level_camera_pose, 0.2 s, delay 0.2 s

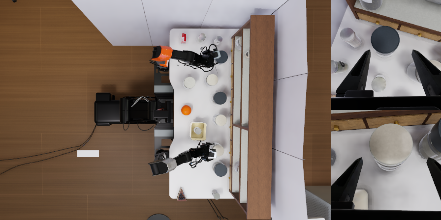R 323 1861 -321, 76 64 -7, -9 -1 -100, 92. L 322 1775 279, 71 67 20, 28 -1 -96, 65. Camera 2001, 1 100 -3, 100 -1 0
R581965170576564493491499400092 L581944320571567520528499404065

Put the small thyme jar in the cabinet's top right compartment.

R578969166584554510511500401094 L569955319557579523538499408066
